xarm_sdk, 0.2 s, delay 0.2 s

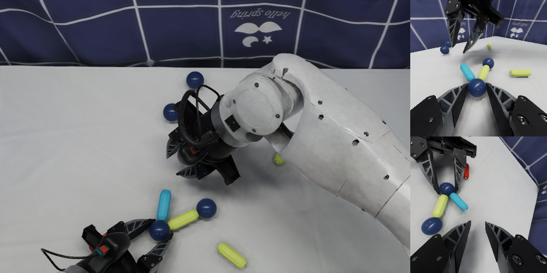R 469 52 64, 0 54 -84, 72 58 37, 29. L 358 87 18, 66 -59 -47, -66 -75 0, 34. Camera 104 6 815, 48 1 -88, 1 -100 0
right.set_servo_cartesian([468.7, 52.2, 64.4, 156.0, -23.2, 138.6])
right.set_gripper_position(308)
left.set_servo_cartesian([358.5, 87.0, 18.3, 179.7, -62.0, -41.2])
left.set_gripper_position(365)

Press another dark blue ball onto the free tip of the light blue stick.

right.set_servo_cartesian([521.8, 51.4, 68.5, 164.6, -38.1, 99.6])
right.set_gripper_position(511)
left.set_servo_cartesian([358.4, 87.0, 18.3, 179.7, -62.0, -41.2])
left.set_gripper_position(211)
